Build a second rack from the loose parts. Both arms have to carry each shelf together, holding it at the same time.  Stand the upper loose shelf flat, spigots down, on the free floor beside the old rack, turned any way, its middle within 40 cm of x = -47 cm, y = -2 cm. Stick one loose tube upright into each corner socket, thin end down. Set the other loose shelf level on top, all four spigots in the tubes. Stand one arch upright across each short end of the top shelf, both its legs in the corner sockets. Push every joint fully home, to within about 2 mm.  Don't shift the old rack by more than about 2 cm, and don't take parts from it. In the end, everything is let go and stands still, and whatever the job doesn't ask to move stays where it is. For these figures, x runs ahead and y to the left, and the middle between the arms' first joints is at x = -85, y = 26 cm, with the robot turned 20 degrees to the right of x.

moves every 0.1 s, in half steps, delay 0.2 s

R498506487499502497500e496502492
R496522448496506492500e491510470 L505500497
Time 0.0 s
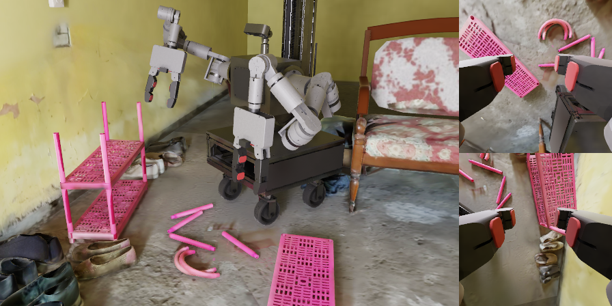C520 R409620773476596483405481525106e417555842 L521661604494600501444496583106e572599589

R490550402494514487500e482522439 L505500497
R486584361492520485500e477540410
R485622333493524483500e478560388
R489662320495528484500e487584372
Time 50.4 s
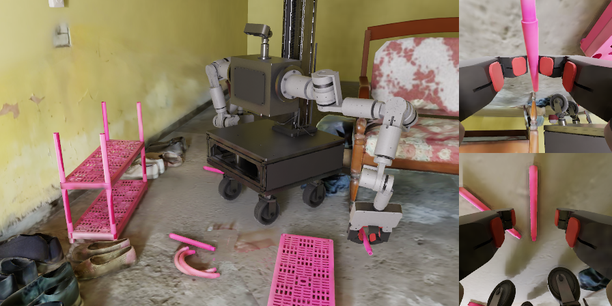C520 R518737882501600500597499525106e487663834 L651742632506585552401497516002e654587605

hold
hold
hold
hold
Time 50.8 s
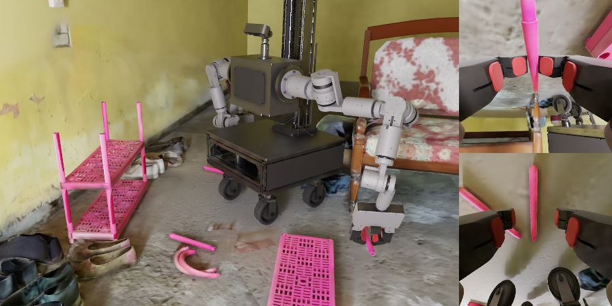C520 R518737882501600500597499525106e487663834 L652743632506585552402497517002e653588604

L494514504502500501498e485510487
L490544511e457532465
L497566503e434546451
L505558491498500499498e443540462
L508526494e476520484
L502506501
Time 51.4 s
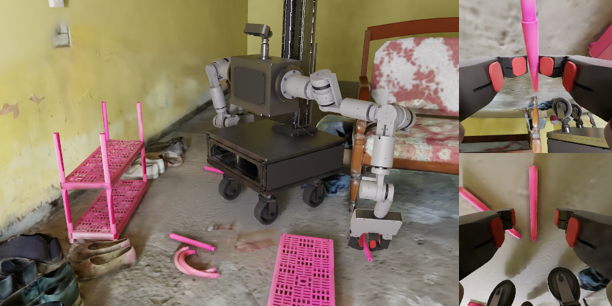C520 R518737882501600500597499525106e487663834 L652752633506585552402496517002e645592598

hold
hold
hold
L500498500500500500540
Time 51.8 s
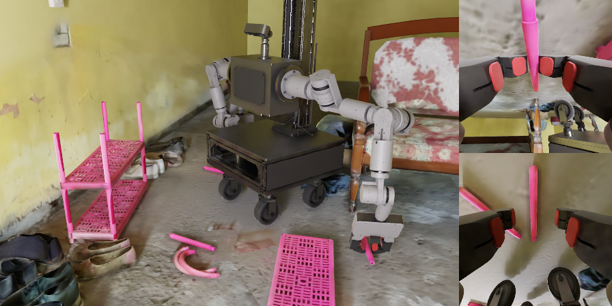C520 R518737882501600500597499525106e487663834 L654754633507585552402498517002e643594597

L500498500500500500540
L500498500500500500540
L500498500500500500540
L500498500500500500540
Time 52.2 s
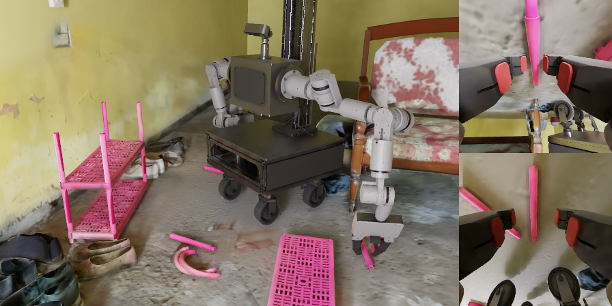C520 R518737882501600500597499525106e487663834 L653754632507585552401498517051e643594597

L500498500500500500528
L500498500500500500514
hold
L500466500
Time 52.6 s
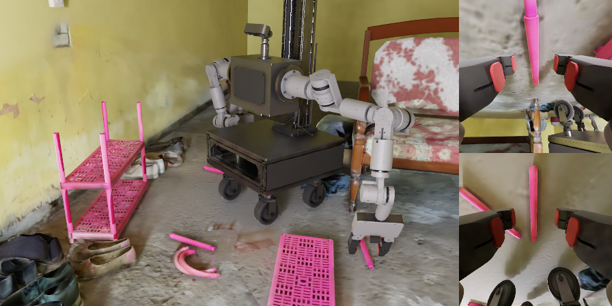C520 R518737882501600500597499525106e487663834 L653753632507585552401497517105e644593598

L500436500
L505422497
L505418497
L503450499
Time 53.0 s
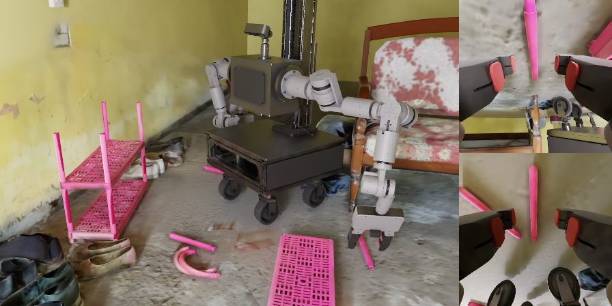C520 R518737882501600500597499525106e487663834 L652745632506585552401497517106e650588602

L506486500
hold
hold
hold
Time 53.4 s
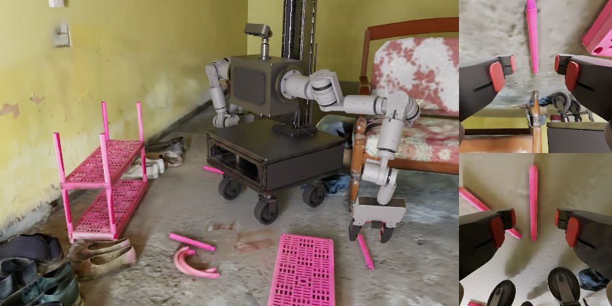C520 R518737882501600500597499525106e487663834 L653736632506585551401497517106e656583607

L484500499502506501500e494506494
L442498496506518508500e478518478
L394494491510536516500e455530462
L355488486512552523500e435540449
L334476480511564525500e416542443
L329464476507572523500e399540442
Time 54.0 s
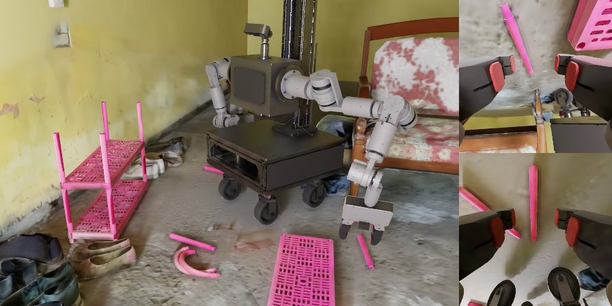C520 R518737882501600500597499525106e487663834 L638735630510584554407489535106e649587602

L337454466501576521500e387530446
L340448450495574522500e382518455
L360444452490568518500e387508467
L380446455487558515500e401500476
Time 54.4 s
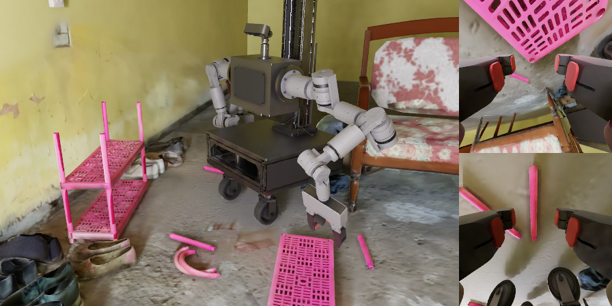C520 R518737882501600500597499525106e487663834 L603728625523584549439473575106e629594591

L409456462488544511500e420496487
L445472476492526506500e450496492
L478488491497510501500e480498498
L497498497
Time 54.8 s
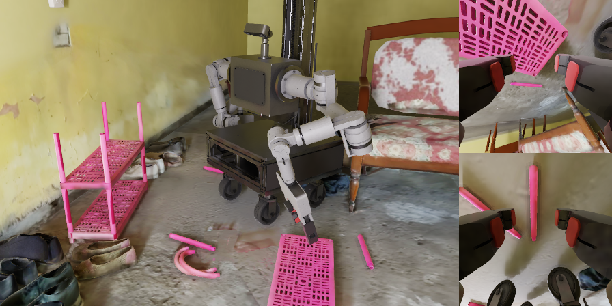C520 R518737882501600500597499525106e487663834 L580718617530590532474475593106e611595586

hold
hold
hold
L491504501499502502500e494500500
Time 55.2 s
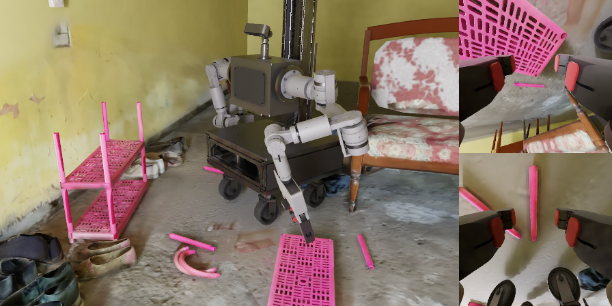C520 R518737882501600500597499525106e487663834 L579717616531590531476476594106e608594586

L468514500499506504500e473504500
L437528499498512506500e441508500
L408542499497518510500e415512504
L383552504496524511500e394516510
L363558512496528513500e377518523
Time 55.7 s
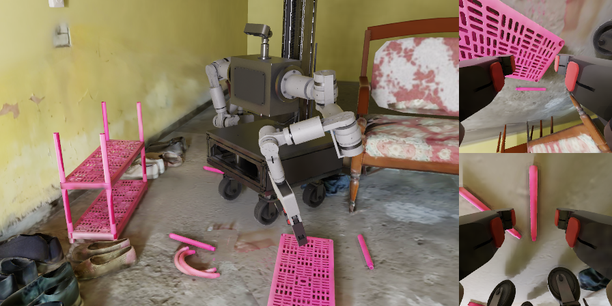C520 R518737882501600500597499525106e487663834 L570721616530591528483476596106e600596586

L344562521493532516500e366516536
L333562530492534518500e366514551
L325558540491536520500e367514566
L323550552491538522500e376512577
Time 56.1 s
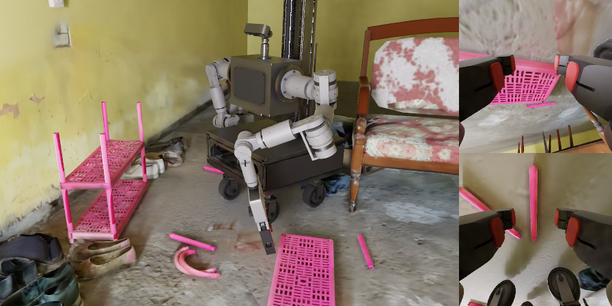C520 R518737882501600500597499525106e487663834 L540733619525595518506480598106e575599592

L326540561490538524500e390508586
L335530566490536524500e404506589
L354518568491534520500e421506586
L378510565494528519500e439504577
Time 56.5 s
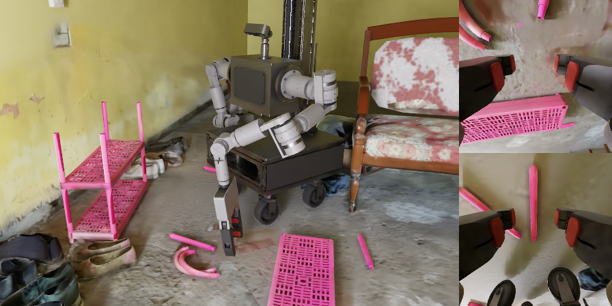C520 R518737882501600500597499525106e487663834 L504743630512599506534490594106e550601607

L407504554495520515500e458500558
L446500531498512508500e476500536
L479500512499506504500e491500514
hold
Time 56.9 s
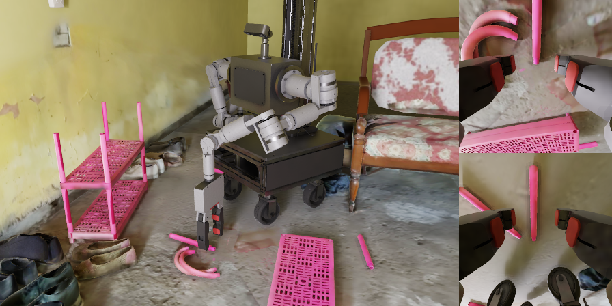C520 R518737882501600500597499525106e487663834 L481745641501600501551499586106e538602621

hold
hold
hold
L499508504500498500500
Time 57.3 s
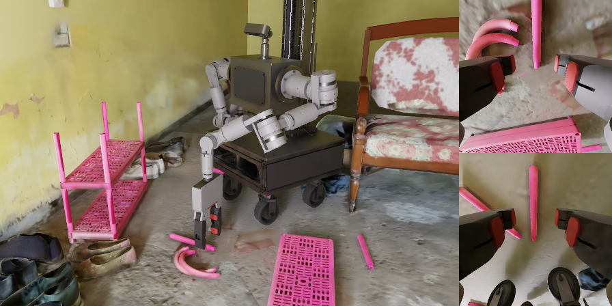C520 R518737882501600500597499525106e487663834 L479745642499600500552500585106e537602623

L495514509
L497514510
L498514506
L499516502
L500514500
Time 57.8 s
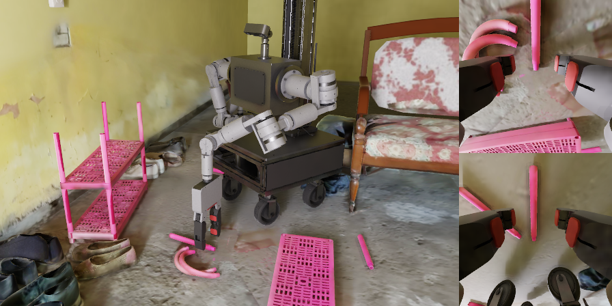C520 R518737882501600500597499525106e487663834 L479747643499600500552500586106e537603624

L502512501
L502512501
L500512500
L500510500
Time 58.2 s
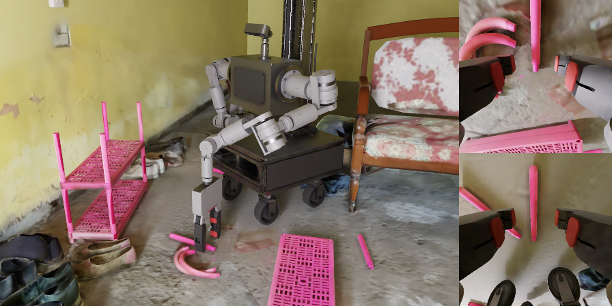C520 R518737882501600500597499525106e487663834 L479750643499600500552500586106e537605625

L499506502
L499506502
L500506500
L500508500
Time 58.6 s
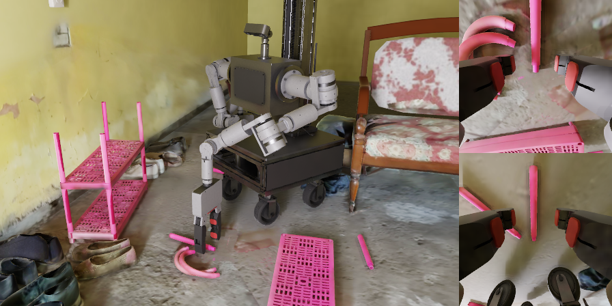C520 R518737882501600500597499525106e487663834 L479752643499600500552500586106e537607626

L500508500
L500506500
L500504500
L500504500
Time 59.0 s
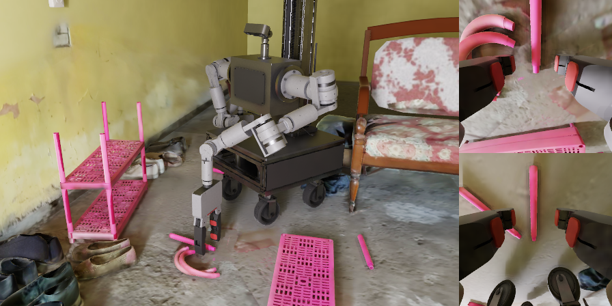C520 R518737882501600500597499525106e487663834 L479753643499600500552500586106e537608627

L500504500
L502506501
L501506503
L499506502
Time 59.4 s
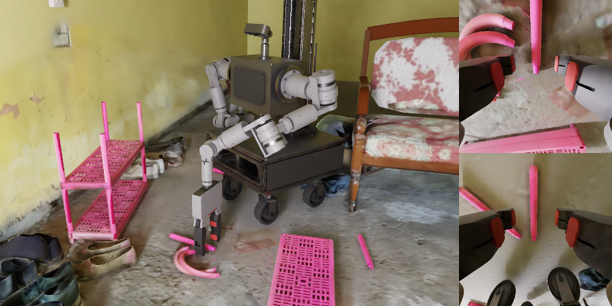C520 R518737882501600500597499525106e487663834 L479754643499600500552500586106e537608627

L500504500
L500504500
L500504500
L500506500
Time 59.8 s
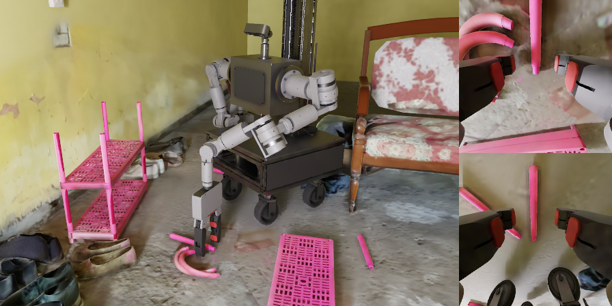C520 R518737882501600500597499525106e487663834 L479755643499600500552500586106e537609628

hold
hold
hold
hold
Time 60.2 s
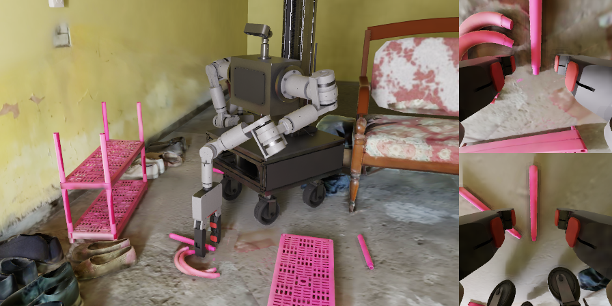C520 R518737882501600500597499525106e487663834 L479756643499600500552500586106e537610629

hold
L500502500
L501504498
hold
L500504500
hold
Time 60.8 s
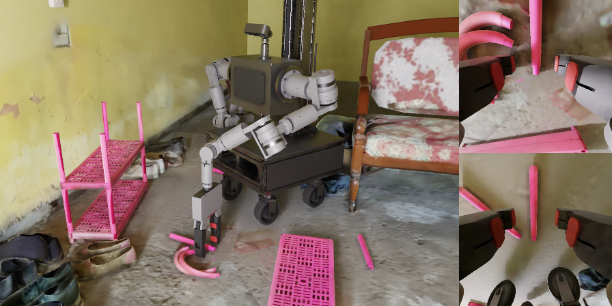C520 R518737882501600500597499525106e487663834 L479756643499600500552500586106e537610629

L499504502
hold
L500500500
hold
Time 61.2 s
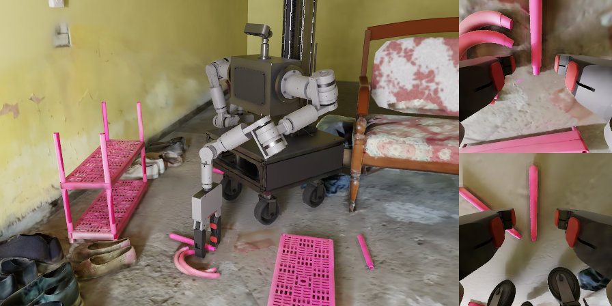C520 R518737882501600500597499525106e487663834 L479757643499600500552500585106e537610629

L500498500
hold
hold
L500498500500500500479
L500498500500498500479
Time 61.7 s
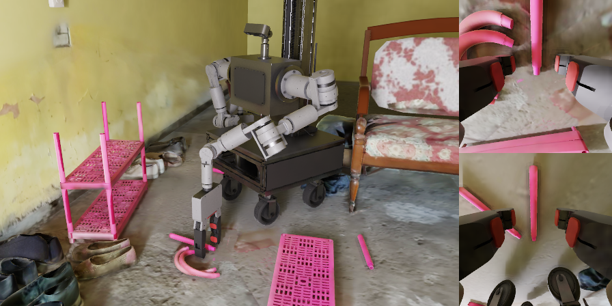C520 R518737882501600500597499525106e487663834 L479757643499600500552500586106e537610629

L500500500500498500490
L500504500500500500474
L500506500500500500484
L498506499500500500489
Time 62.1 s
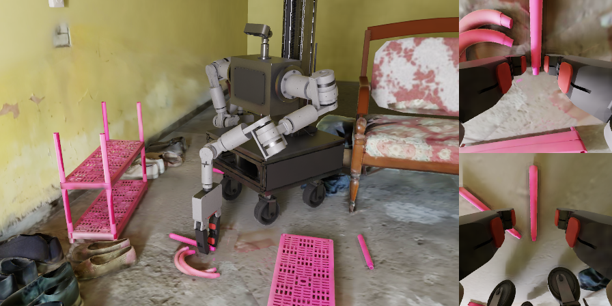C520 R518737882501600500597499525106e487663834 L479757643499600500551500586057e537611629

L500506500500500500474
L500504500500500500482
L500504500500500500496
L500506500500500500490
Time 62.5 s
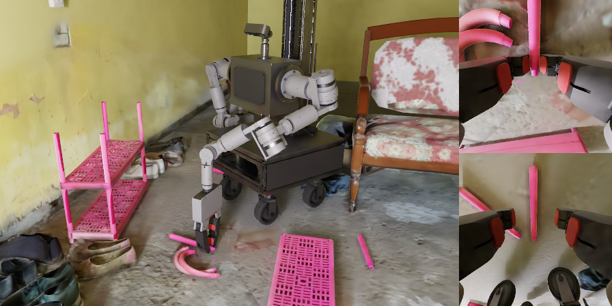C520 R518737882501600500597499525106e487663834 L479758643499600500551500586023e537611630

L499504502500500500496
L500502500
L500480500
L500462500
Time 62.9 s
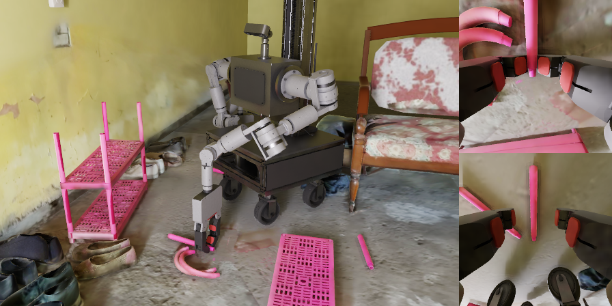C520 R518737882501600500597499525106e487663834 L479759643499600500551500586003e537611630

L499424497
L499396497
L495432496
L496480494
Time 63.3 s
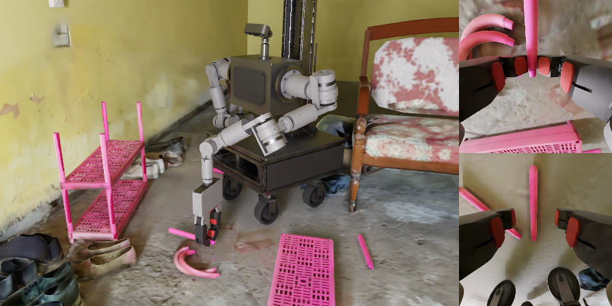C520 R518737882501600500597499525106e487663834 L480748643500600500551500586003e537605625

hold
hold
hold
hold
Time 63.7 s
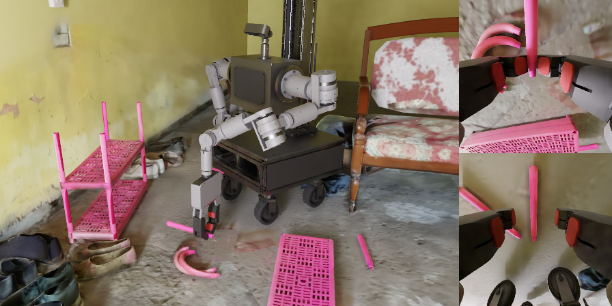C520 R518737882501600500597499525106e487663834 L478742642499600500551501586003e537600622

L499500496e504500493
L494500481504498506498e518500470
L487500462508494513498e541498440
L481494443512490521498e565498418
L476484433515490526498e585498406
L472468430515488530498e604496406
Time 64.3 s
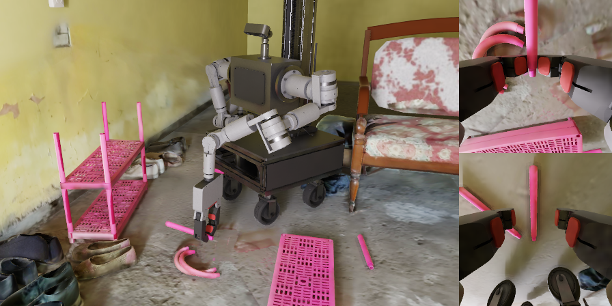C520 R518737882501600500597499525106e487663834 L477742638493600504549499587003e544600614

L470448429514488536498e620492411
L472430430513488538498e631490421
L475416435511488537498e632490438
L479408443509488537498e624488454
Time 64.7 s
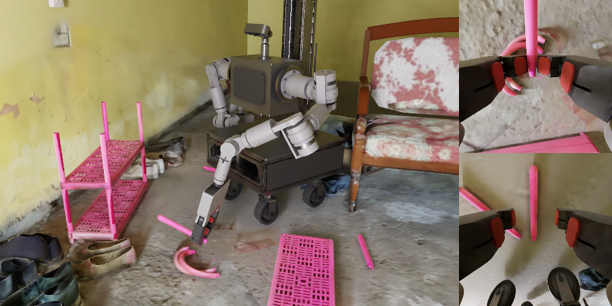C520 R518737882501600500597499525106e487663834 L472734624470594513542501591003e565599596

L484410453508490532498e611488469
L489426463505494525498e583490483
L494454479501496515498e551494491
L498482493500498506498e520498496
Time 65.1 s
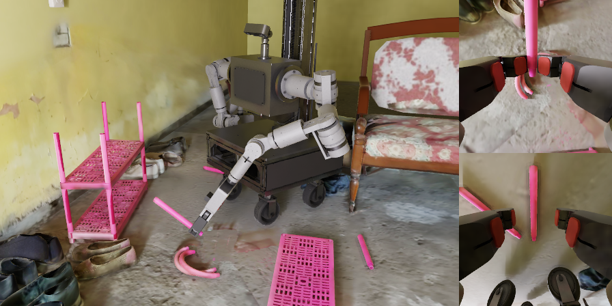C520 R518737882501600500597499525106e487663834 L468716613447583516534504594003e588597587

L499496497
hold
hold
hold
